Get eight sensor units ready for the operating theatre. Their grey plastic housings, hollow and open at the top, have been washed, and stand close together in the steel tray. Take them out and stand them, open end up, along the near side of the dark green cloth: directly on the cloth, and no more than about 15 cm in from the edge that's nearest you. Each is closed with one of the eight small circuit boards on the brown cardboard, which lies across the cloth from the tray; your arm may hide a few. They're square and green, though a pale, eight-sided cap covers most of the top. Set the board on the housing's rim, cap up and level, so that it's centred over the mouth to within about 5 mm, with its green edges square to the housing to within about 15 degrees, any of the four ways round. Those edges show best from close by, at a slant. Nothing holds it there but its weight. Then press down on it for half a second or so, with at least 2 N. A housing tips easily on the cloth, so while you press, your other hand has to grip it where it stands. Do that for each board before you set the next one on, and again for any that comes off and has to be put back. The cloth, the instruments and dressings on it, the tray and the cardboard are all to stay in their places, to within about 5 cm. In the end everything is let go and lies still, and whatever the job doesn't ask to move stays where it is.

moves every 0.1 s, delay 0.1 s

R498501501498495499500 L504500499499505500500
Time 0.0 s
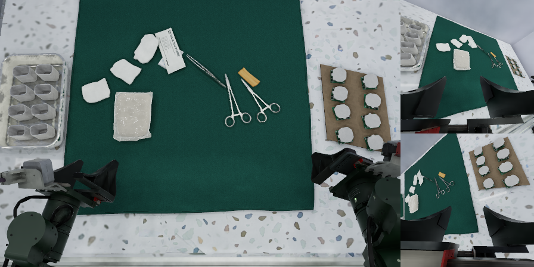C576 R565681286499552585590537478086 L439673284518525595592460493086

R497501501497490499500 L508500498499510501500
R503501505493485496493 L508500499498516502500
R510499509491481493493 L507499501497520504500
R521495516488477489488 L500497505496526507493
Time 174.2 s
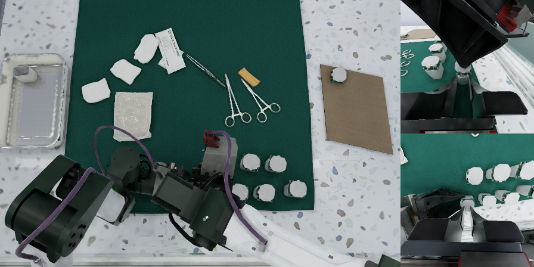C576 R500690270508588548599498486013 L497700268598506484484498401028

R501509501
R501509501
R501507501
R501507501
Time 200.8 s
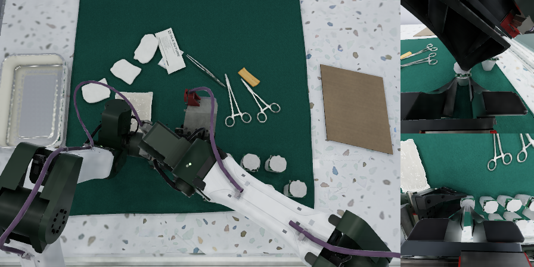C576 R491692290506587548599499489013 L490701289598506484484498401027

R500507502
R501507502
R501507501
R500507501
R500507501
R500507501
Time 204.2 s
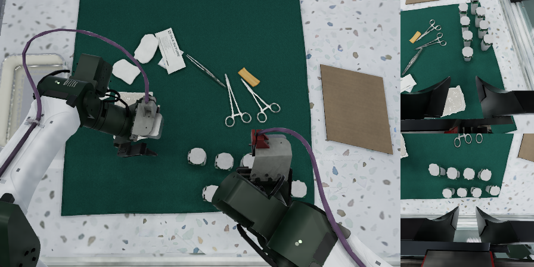C576 R521671266501587549600499500043 L472682296580558485483499402063

R499499502 L502497501
R498499502 L502498501
R499499501 L502498501
R499499502 L502498501
R499499501 L501498501
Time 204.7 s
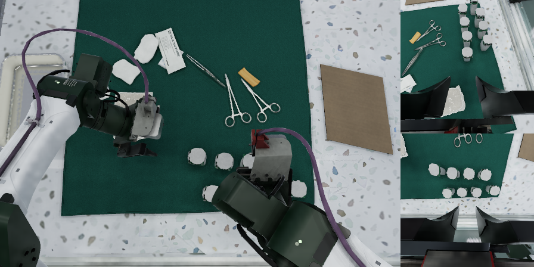C576 R521671266501587549600499500043 L472682296581557485482499402063

R499499501
R499499501
R499499501
R499499501
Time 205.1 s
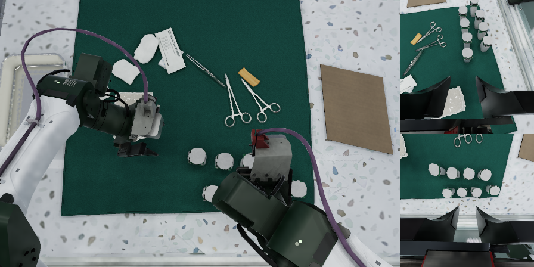C576 R521671266501587549600499500043 L472681296581556485482499402063

hold
R499499501
hold
R499499501
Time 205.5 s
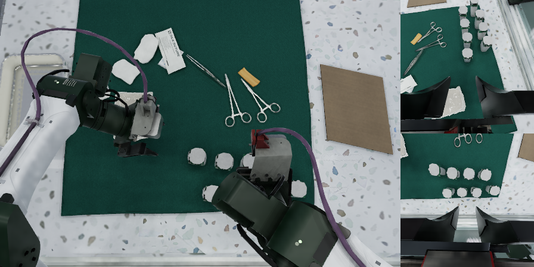C576 R521671266501587549600499500043 L472681296581556485482499402063

hold
hold
hold
hold
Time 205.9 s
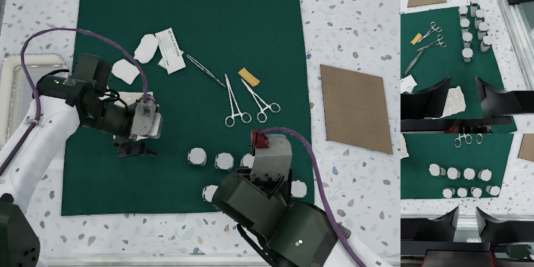C576 R521670266500587549600499500043 L472681296581556485483499402063

hold
hold
hold
hold
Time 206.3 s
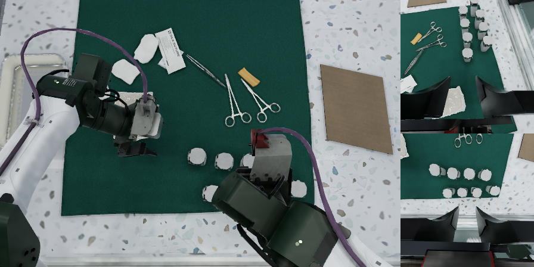C576 R521670266500587549600499500043 L472681296581556485483499402063

done
